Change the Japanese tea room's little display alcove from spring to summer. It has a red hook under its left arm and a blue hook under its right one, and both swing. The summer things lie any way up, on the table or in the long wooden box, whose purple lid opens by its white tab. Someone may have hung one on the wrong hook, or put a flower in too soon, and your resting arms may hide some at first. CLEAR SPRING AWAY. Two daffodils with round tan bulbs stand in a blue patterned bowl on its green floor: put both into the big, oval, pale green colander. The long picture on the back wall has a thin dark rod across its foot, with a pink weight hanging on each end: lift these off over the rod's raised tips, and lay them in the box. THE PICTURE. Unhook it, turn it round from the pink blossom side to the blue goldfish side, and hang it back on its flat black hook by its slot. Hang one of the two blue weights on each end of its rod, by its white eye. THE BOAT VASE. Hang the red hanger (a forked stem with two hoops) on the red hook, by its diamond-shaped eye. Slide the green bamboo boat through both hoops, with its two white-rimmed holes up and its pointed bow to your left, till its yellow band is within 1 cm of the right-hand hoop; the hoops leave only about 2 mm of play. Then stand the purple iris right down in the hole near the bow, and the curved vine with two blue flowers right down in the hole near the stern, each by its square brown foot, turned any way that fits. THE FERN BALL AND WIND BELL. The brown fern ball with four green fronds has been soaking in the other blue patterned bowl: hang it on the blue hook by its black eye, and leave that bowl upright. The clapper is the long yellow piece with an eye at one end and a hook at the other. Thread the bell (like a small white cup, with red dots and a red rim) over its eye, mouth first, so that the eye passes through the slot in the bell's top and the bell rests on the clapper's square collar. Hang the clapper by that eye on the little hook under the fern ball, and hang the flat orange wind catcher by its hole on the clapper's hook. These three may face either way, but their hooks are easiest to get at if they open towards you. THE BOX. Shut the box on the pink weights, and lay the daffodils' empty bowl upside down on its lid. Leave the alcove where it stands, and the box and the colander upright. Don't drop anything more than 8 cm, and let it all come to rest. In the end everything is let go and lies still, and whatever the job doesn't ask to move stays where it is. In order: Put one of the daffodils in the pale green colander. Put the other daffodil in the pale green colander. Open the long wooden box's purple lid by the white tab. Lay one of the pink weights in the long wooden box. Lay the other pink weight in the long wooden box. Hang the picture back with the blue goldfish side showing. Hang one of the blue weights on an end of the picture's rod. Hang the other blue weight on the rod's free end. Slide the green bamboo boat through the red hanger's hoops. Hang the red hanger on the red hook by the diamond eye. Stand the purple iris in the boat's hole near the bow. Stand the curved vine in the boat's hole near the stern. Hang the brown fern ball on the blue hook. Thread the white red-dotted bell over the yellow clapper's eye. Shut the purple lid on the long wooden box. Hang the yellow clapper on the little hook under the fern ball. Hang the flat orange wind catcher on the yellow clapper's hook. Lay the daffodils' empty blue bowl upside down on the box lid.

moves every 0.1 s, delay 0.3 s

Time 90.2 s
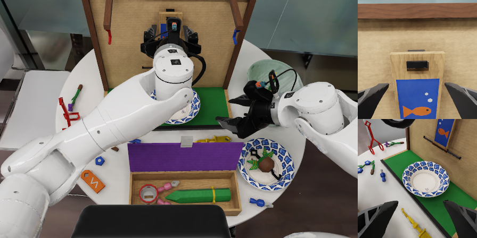C557 R531662364437560549558494581053e613611269 L498634411495518598600500505070e436638306

R476510514499496496494 L486502480498504500500
R467511515498495497500 L483501476499505500500
R482505509499497498500 L491499485500503500500
R482507507499497498494 L486502487498505500500e480507487
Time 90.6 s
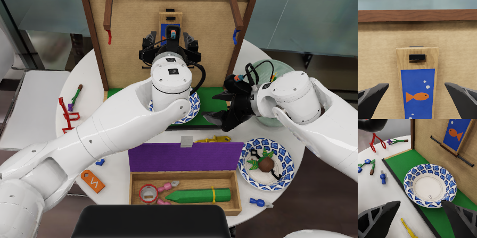C557 R522665369437564545553493585047e607621279 L496634403498519598600501502070e432641303

R476513509498496496494 L477505482497508501500e467506481
R468514508498494496500 L469506479497507501500
R481507507499497498500 L483502486498505500500
R482510504498497498495 L483501487498505500500
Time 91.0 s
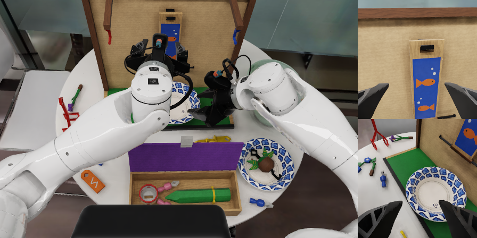C557 R512670372438568540548492588042e600626288 L490636396506522597600502493070e421643297

R476516502497496496495 L477504482497508501500
R469518501497494496500 L470505479497508502500
R481510501499497498500 L482501487499504501500
R484511498498497497500 L482502487499505501500
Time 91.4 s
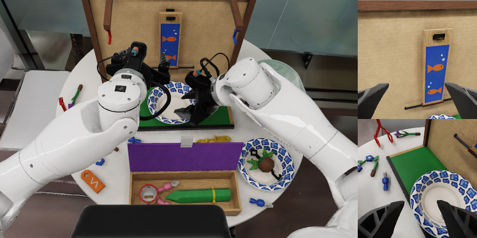C557 R503675374439572534542493590038e592628296 L481638389516526595599502483070e408642289

R478517495497496496500 L478505481497508501500
R471521493497495496500 L469505479497507502500
R484513496498497497500 L482501487498505501500
R486513493498497497500 L482502487498505501500
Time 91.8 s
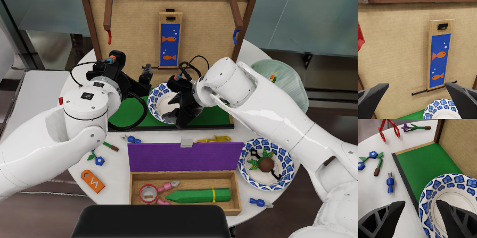C557 R494682373441575528536494593038e585630302 L472640382525530592596503473070e394636280

R482518490497496496500 L477504481497508501500
R475522485496495495500e481499513 L470506480497508502500
R486512493498497497500e489495510 L481503488499504501500
R489511492498498498500 L481504487498504501500
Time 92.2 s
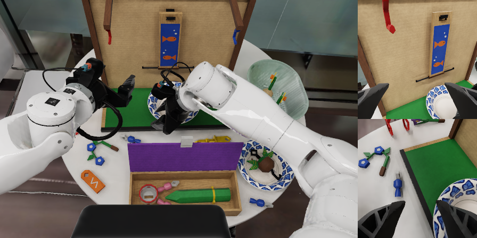C557 R486689369443579521530496595038e579631306 L464642375534535588593503463070e383626270

R487516489498498497500 L478505481497508501500
R482520483497496496500 L470505480497508503500
R490513490498497497500 L481504487498505502500
R497504497 L481505488498504502500
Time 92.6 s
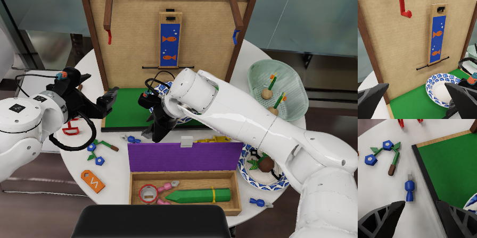C557 R479695364446583516526498596038e573631309 L455644368542537583589502454070e375610259

L476506482497507501500
Re502492504 L471508481496507502500
Re502491504 L479507488497504502500
R502499502 L483506490498503502500
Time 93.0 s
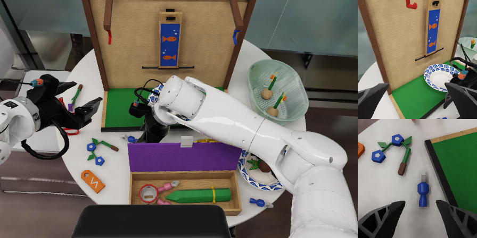C557 R477699361448584513524500597038e570632310 L447645361549541577584501445070e372592252

R501499501 L485505489498504501500
R501499502 L485505491498504501500
R501499502 L488503493499503501500
R501499501 L489502495499502501500
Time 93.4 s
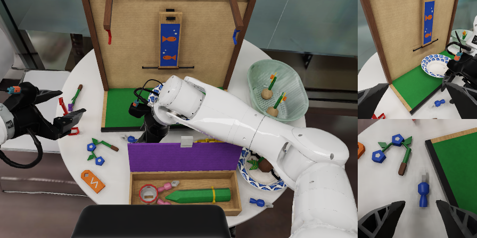C557 R477699361448584513524500597038e570630311 L440647355554545572580501440070e374580248

R500499501e502492504 L492502495
Re502491504 L493501497500501500500
R502499502 L494501496499502500500
R502499501 L493501497
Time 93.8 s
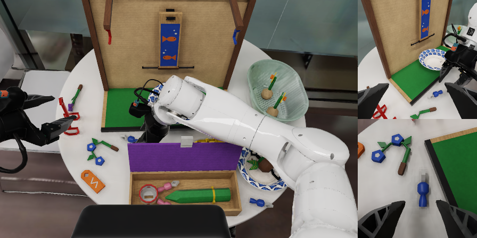C557 R476699361448584513524500597038e570630311 L436648352556546569577500437070e375575246

R501498501 L494501497500501501500
R500498501 L496501497
R499498501 L497500499
R499498501e501494503
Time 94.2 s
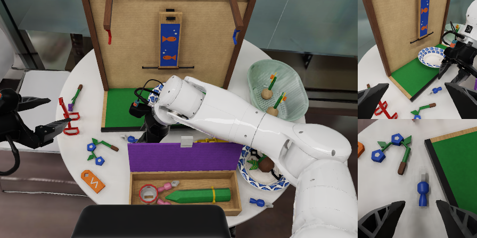C557 R477699361448584513524500597038e571628312 L434649350558547567576500435070e375574245

Re501494503
R501499502
hold
hold
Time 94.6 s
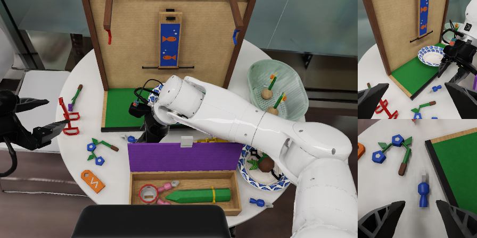C557 R477698361448584513524500597038e570627313 L433649350558547567576500435070e375573245

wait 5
R494508503499501494500
R489515505497502489500
R485514504497500489500
R493508503499500493500
R496508502
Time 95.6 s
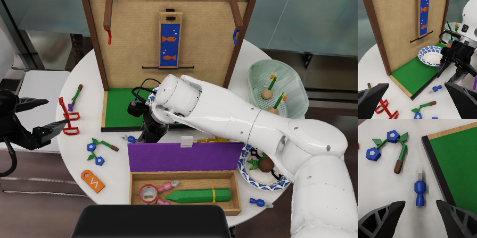C557 R475701362455588512525499597038e566627314 L433649350558547567576500435070e375573245

R496510502e491495504
R495510500e491494505
R498507501500500498500
R497507500
